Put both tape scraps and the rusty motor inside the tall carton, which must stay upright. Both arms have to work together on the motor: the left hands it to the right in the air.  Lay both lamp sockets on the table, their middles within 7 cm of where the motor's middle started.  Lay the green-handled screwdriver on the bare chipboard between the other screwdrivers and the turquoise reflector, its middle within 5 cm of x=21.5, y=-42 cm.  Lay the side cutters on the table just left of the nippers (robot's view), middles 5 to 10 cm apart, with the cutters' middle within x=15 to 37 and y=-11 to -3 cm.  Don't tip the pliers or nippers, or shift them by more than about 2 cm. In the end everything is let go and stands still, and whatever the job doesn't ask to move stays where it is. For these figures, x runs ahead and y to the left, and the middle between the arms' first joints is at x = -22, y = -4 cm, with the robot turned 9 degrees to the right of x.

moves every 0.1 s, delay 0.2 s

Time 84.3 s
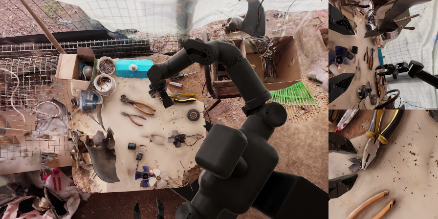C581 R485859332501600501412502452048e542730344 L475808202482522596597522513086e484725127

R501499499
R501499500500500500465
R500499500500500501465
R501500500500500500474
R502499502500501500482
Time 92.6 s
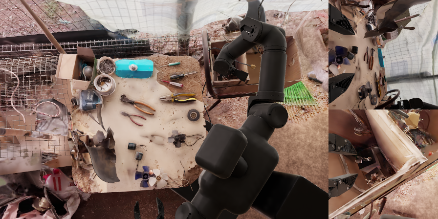C581 R584868369526593527460536416044e593727358 L475808202482522596597522513086e484725127

R483445487
R485443487
R486441487
R485446489e507458484
R484451491e500459484
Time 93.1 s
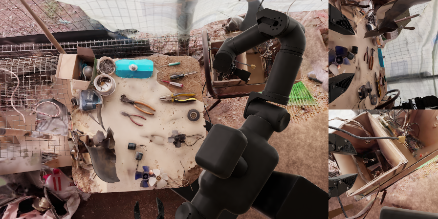C581 R578840361527593526460535416044e601710355 L475808202482522596597522513086e484725127

R484461492
R483470493
R485479495
R488485496
R494492498
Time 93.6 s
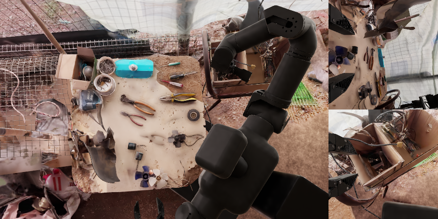C581 R571820356526593526459535416044e602695349 L475808202482522596597522513086e484725127

R497497500
hold
hold
hold
hold
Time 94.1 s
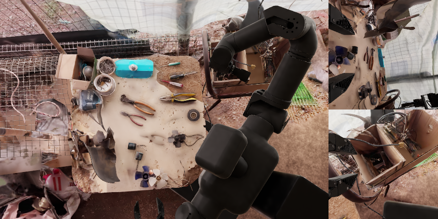C581 R569818355525593527459535416044e601693348 L475808202482522596597522513086e484725127

hold
hold
hold
hold
hold
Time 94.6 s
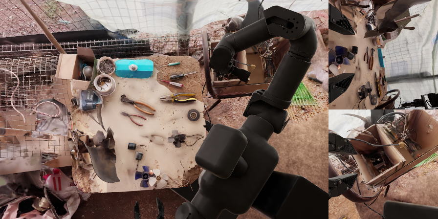C581 R569818355525593527459535416044e601693348 L475808202482522596597522513086e484725127

hold
hold
hold
hold
hold
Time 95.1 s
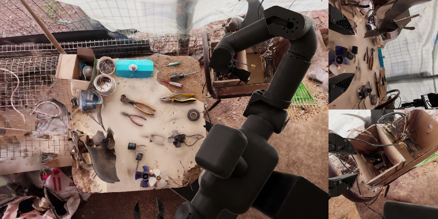C581 R569818355525593527459535416044e601693348 L475808202482522596597522513086e484725127

done
